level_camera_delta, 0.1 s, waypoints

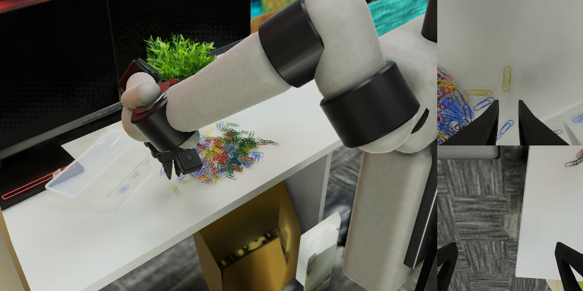R 268 543 1049, 2 100 -3, -70 4 72, 89. L -100 724 925, -1 100 1, -88 0 -47, 18. Camera 773, 0 58 82, 100 0 0

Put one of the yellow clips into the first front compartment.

R500500500501500501500 L505513498499507500501
